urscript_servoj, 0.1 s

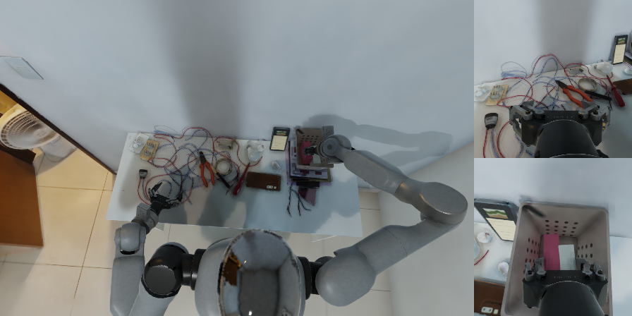R joints 38 36 -96 100 133 -35 37, 535 -283 117, 33 3 -94, 11 -99 0, 64. L joints 128 -71 -74 -137 -27 31 31, 308 335 162, 79 -23 -56, -29 -96 -2, 102. Camera 26 38 1255, 37 2 -93, 7 -100 0
servoj([0.6565, 0.6265, -1.6826, 1.7398, 2.3294, -0.6024, 0.6545]) # right
rq_move(94) # right
servoj([2.2378, -1.2440, -1.2994, -2.3900, -0.4780, 0.5326, 0.5472]) # left
rq_move(0) # left

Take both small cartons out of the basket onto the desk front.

servoj([0.6759, 0.6239, -1.6797, 1.7436, 2.3476, -0.6190, 0.6656]) # right
rq_move(110) # right
